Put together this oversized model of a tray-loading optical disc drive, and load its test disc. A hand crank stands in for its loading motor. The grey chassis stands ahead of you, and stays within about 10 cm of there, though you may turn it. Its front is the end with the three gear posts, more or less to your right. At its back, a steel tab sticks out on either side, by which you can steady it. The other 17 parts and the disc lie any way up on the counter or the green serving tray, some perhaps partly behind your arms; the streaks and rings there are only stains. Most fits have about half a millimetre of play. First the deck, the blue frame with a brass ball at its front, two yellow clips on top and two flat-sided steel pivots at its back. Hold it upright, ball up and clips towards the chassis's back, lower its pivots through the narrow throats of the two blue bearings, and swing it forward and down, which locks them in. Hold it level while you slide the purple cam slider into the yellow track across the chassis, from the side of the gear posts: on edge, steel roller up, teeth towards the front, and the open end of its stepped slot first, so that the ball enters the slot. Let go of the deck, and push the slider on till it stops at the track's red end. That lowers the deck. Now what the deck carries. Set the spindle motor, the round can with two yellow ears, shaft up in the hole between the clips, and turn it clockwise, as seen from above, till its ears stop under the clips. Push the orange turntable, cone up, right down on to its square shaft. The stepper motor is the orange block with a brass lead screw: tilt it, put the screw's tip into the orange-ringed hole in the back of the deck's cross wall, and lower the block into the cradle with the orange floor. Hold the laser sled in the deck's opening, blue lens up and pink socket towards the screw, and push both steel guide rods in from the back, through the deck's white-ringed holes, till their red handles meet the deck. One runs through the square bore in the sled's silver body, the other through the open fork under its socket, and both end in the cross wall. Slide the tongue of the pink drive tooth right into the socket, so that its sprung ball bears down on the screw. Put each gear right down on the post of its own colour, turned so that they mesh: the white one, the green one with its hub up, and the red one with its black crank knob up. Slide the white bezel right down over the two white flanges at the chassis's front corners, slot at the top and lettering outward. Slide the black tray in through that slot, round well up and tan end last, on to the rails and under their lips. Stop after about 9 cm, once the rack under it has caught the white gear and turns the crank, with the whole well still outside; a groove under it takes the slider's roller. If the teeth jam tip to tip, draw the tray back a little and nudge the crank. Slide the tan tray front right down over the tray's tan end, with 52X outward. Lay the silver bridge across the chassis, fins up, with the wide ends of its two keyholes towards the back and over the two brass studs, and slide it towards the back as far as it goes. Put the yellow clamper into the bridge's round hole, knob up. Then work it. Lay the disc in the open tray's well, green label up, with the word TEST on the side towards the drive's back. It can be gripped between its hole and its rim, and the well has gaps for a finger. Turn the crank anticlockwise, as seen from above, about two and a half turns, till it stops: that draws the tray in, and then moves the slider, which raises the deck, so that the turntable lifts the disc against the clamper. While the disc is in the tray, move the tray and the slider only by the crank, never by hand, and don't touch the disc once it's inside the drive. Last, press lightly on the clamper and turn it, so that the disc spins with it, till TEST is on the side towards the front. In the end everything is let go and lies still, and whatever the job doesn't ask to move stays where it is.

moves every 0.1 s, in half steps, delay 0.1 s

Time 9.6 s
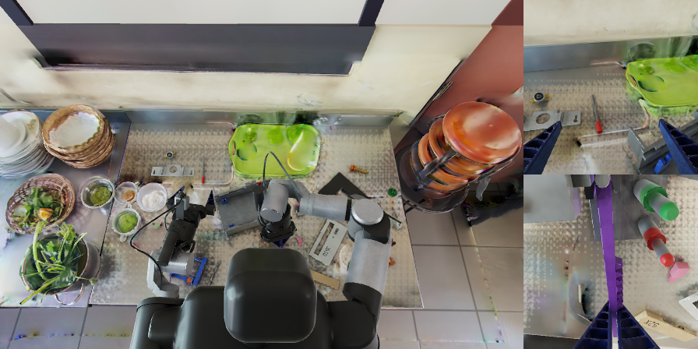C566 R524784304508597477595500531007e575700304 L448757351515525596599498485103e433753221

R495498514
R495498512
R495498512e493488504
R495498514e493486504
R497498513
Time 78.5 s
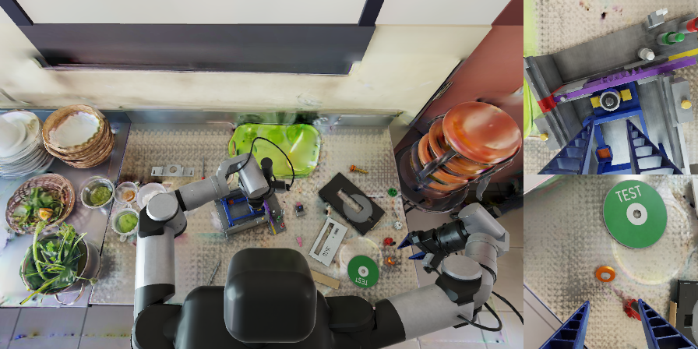C566 R634777295456588482426476563052e621687263 L501773346511599508508507401035e442697307

R504504499
hold
hold
hold
R498500500511478503500
R498502499522456507500
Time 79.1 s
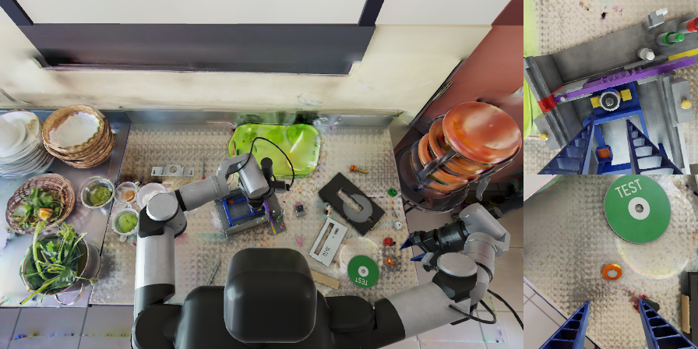C566 R636777295456588481427478565052e621689264 L501773346511599508508507401035e442697307

R498502499529446507500
R496502499531442507500
R496500501531440507500
R494500499531438509500
R496502499531438507500
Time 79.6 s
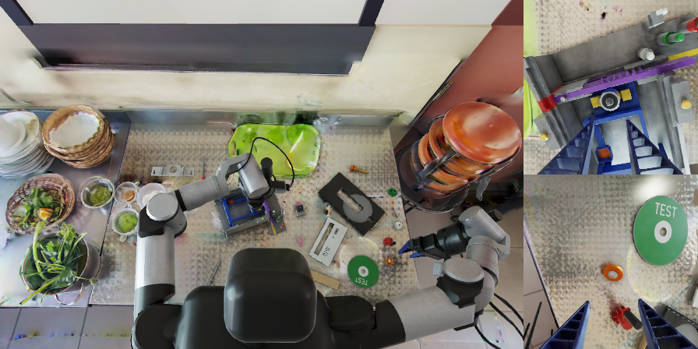C566 R635778294460590482408462511052e622687261 L501773346511599508508507401035e442697307

R496502499531438507500
R496500501529436507500
R498500500528438506500
R496502501528438506500
R496502499528436506500
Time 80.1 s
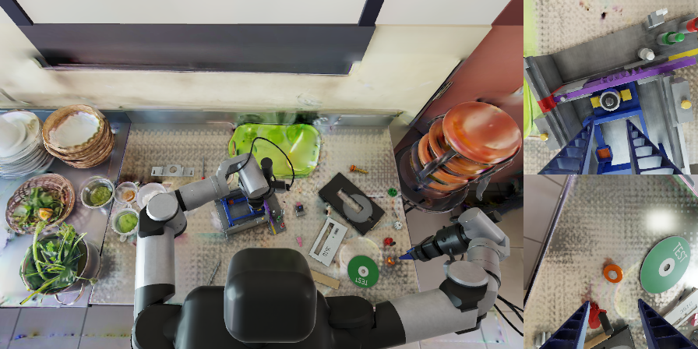C566 R634778294465592485424462447052e623686259 L501773346511599508508507401035e442697307

R496500499526436504500
R498500499526436504500
R494500501526436504500
R496502499526436504500
R496502499524434505500e503502487
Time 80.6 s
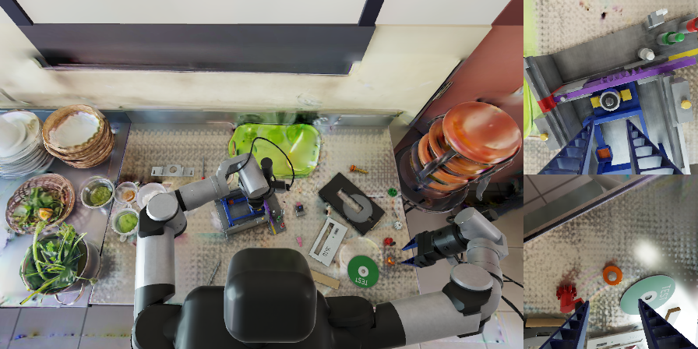C566 R634778293469594488479481404052e623684257 L501773346511599508508507401035e442697307

R498502499523434503500e503502487
R491500504524434505500
R494500501523434503500
R494500501523436503500
R495500497521436503500
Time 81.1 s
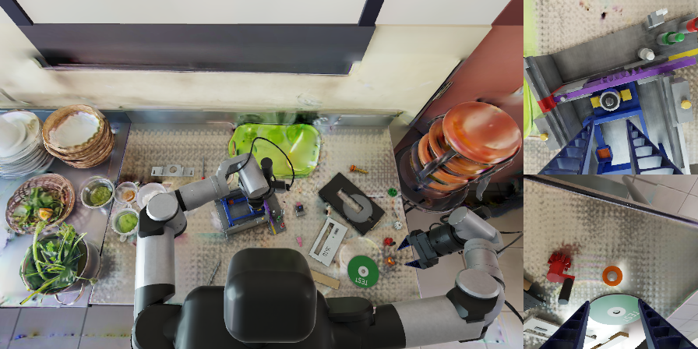C566 R633779293473596491535501406052e624682255 L501773346511599508508507401035e442697307

R498500499515448503500
R498500500513462501500
R496500501506482501500
hold
hold
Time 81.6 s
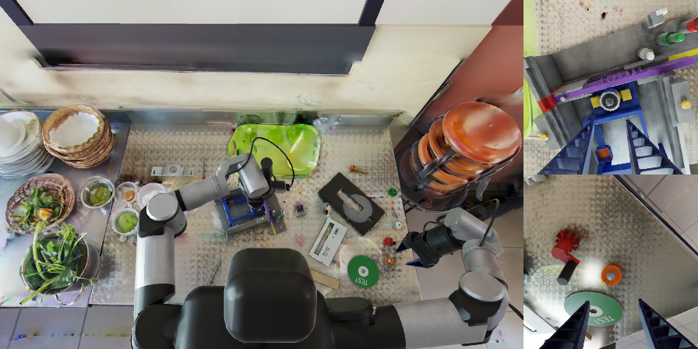C566 R633779293475597493565511424052e624680253 L501773346511599508508507401035e442697307

hold
hold
R497506503
R497512503501500498500
R499514502
R497512497500502498500
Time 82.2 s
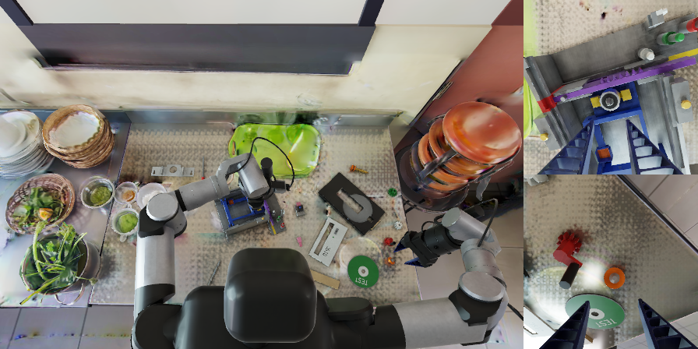C566 R632780294476597493565511425052e624680253 L501773346511599508508507401035e442697307

R499510496
R499510496
R500512498
R499514496
R499516496
